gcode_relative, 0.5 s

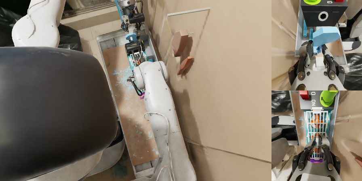R 308 185 197, 0 39 -92, 100 4 2, 9. L 314 369 120, -5 -86 -51, -100 2 7, 29. Camera 216 -62 1056, 5 18 -98, 97 -25 0

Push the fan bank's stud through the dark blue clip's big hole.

T1 G91 G1 X-0.2 Y-1.5 Z-1.9 A0.0 B0.0 C0.0 S0.0
T2 G91 G1 X0.0 Y0.0 Z0.0 A0.0 B0.0 C0.0 S0.0
